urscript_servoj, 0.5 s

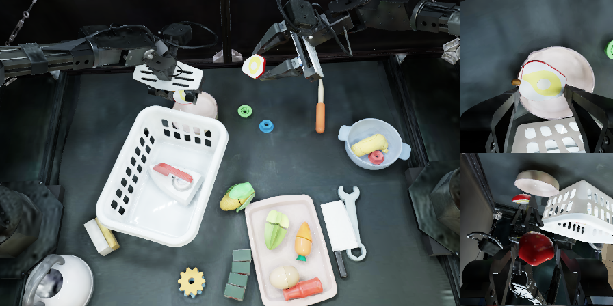R joints -53 6 22 73 49 -115, 264 -65 193, -8 85 -51, -96 -20 -19, 46. L joints 38 16 14 3 43 -37, 278 109 68, 19 -21 -96, -34 -93 14, 50. Camera -226 4 791, 44 0 -90, -4 -100 -2
servoj([-0.9324, 0.1117, 0.3788, 1.2684, 0.8607, -2.0149]) # right
rq_move(64) # right
servoj([0.6652, 0.2861, 0.2384, 0.0554, 0.7549, -0.6380]) # left
rq_move(47) # left

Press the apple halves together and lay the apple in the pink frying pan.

servoj([-0.9163, 0.1168, 0.3256, 1.2203, 0.8592, -1.6796]) # right
rq_move(111) # right
servoj([0.8209, 0.1951, 0.3364, 0.0126, 0.8682, -0.6608]) # left
rq_move(69) # left
